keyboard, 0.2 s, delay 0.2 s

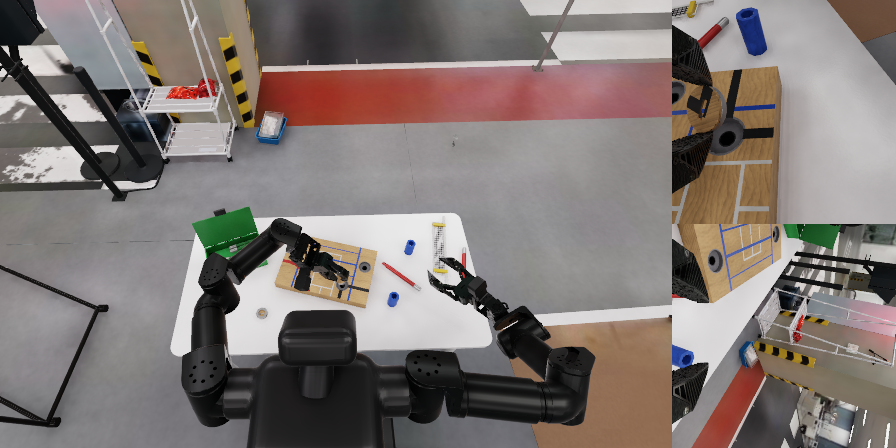R 335 1101 545, -58 26 77, 74 -25 63, 58. L 17 1232 551, 57 82 -10, -78 57 25, 44. Camera 1327, 0 84 55, 100 1 0

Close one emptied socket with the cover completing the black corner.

L> d1 f4 i5 e6 j1 x44
